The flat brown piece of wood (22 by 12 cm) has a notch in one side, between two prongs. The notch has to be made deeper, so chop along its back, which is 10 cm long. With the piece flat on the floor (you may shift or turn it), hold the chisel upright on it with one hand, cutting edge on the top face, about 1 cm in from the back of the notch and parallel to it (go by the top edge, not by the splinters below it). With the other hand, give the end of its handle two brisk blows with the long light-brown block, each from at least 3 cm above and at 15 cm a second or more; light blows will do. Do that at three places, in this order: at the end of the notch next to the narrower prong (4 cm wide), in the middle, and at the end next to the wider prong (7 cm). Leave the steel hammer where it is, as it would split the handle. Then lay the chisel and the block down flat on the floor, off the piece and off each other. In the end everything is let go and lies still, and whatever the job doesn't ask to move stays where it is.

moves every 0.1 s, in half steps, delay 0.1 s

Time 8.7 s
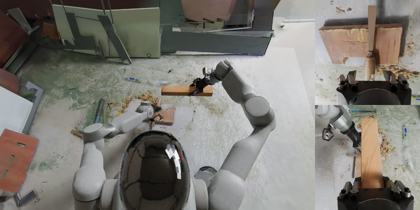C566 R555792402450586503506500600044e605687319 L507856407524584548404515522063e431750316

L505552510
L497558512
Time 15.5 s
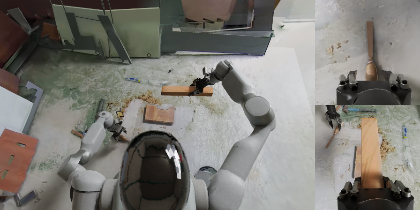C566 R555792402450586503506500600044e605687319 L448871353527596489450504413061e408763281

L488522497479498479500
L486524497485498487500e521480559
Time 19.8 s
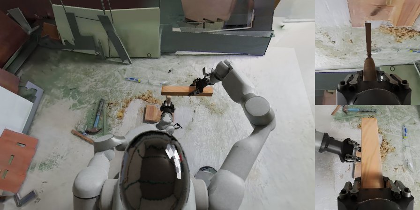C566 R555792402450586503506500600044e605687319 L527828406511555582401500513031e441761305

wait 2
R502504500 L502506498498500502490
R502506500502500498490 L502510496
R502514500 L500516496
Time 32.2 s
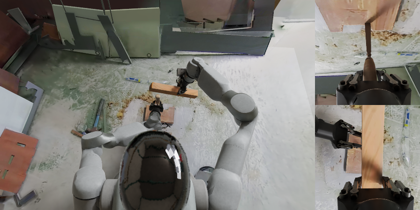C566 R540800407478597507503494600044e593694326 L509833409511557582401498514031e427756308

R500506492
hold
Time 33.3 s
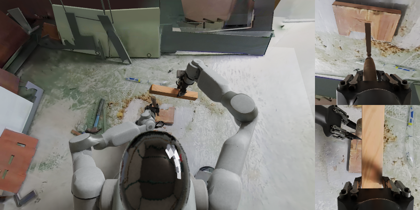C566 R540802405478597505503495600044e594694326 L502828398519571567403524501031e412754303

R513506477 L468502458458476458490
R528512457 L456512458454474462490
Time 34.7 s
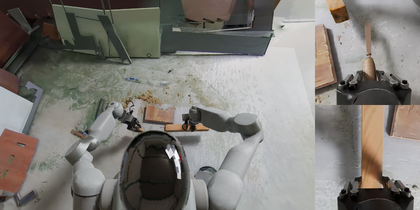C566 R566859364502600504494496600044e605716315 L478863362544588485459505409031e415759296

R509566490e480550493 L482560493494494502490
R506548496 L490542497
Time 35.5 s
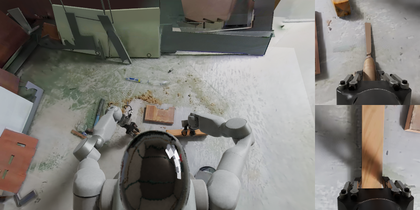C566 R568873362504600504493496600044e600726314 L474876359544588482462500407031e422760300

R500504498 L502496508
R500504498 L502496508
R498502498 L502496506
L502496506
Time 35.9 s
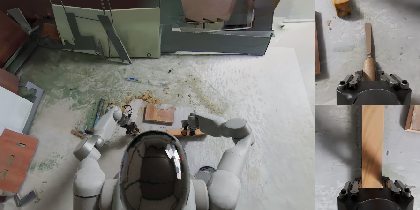C566 R568873362504600504493496600044e600726314 L474876359544588482462500407031e422760300

L500496506
L500496506
R502500498500500498534 L500496506502500498535
R500500498500500498534 L502496504500500498535
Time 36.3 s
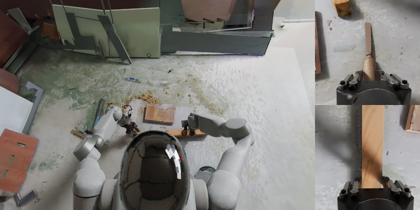C566 R568873362504600504493496600045e600726314 L474876360544588482462500407033e422760300

R500500498500500500531 L500498500500500500531
R500502498500500500513 L498500498500500500512
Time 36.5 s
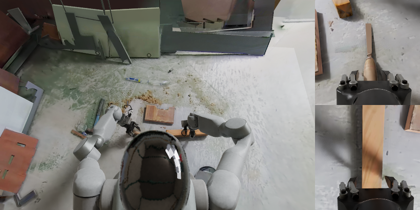C566 R568873362504600504493496600070e600726314 L475875360545588482462501407058e422760300

hold
L496504496
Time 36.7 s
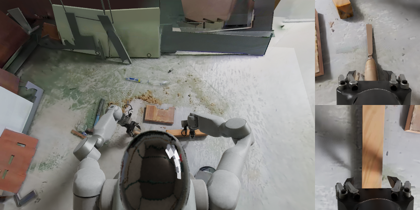C566 R568873362504600504493496600078e600726314 L475875360545588482462501408065e422760300

L498502498
hold
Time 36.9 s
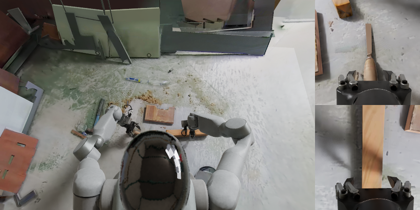C566 R568873362504600504493496600078e600726314 L475875360545588482462501407065e422760300

R500476500 L496478502
R500454500 L492454502
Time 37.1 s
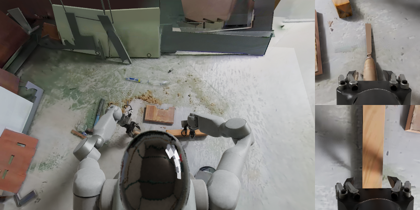C566 R568872361504600504493496600078e601725314 L474874360545588482462500407065e420760299

R498420502 L488422509
R500402496 L492402508
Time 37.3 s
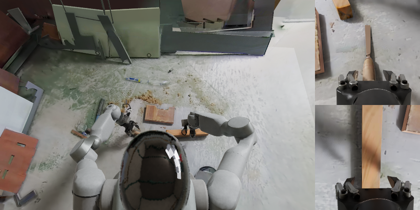C566 R568865362505600504493496600078e604720314 L472867360544588482463499407065e416759297

R498412496 L495408510
R498430494 L498424508
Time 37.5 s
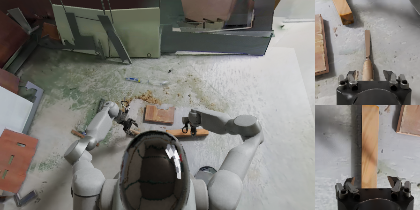C566 R568855363504600505493496600078e608714314 L471858361544588482463500407065e411758296

R497456490 L500452502e468478506
R500470498 L500470502e474478509
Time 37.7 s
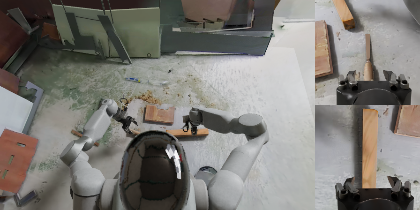C566 R568850362504600505493496600078e610711313 L471852361545587482463500407065e407756295

R500488496 L496488500
R502494498 L502496502
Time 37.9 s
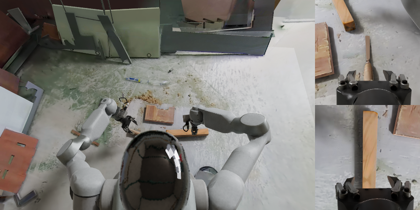C566 R568848362504600504493496600078e611710313 L471851361545588482462500407065e406755296

hold
hold
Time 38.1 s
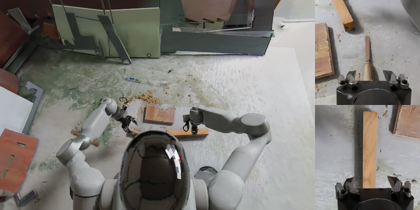C566 R568848361504600504493496600078e611709313 L471851361545588482462500407065e406754296

hold
hold
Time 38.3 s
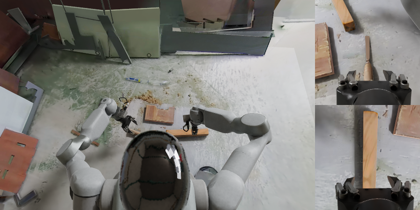C566 R568848361504600504493496600078e611709313 L471851361545588482462500407065e406754296

hold
hold
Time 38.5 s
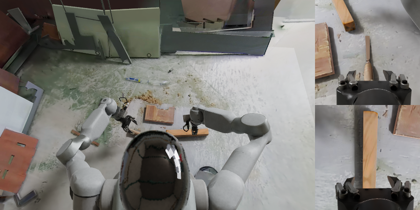C566 R568848361504600504493496600078e611709313 L471851361545588482462501407065e406754296

hold
hold
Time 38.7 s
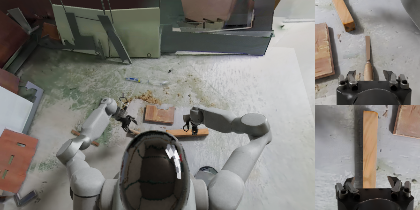C566 R568848361504600504493496600078e611709313 L471851361545588482462501407065e406754296

hold
hold
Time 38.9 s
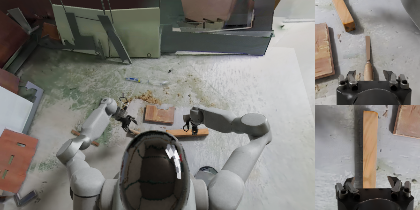C566 R568848361504600504493496600078e611709313 L471851361545588482462501407065e406754296

hold
hold
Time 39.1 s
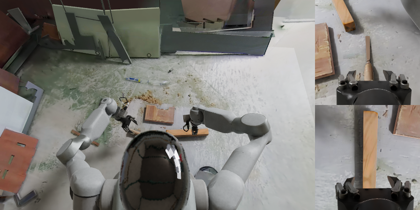C566 R568848361504600504493496600078e611709313 L471851361545588482462501407065e406754296

hold
hold
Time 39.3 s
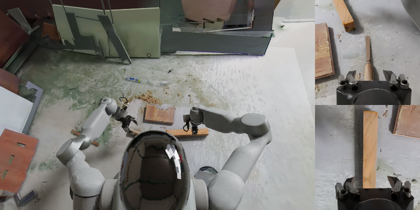C566 R568848361504600504493496600078e611709313 L471851361545588482462501407065e406754296

done
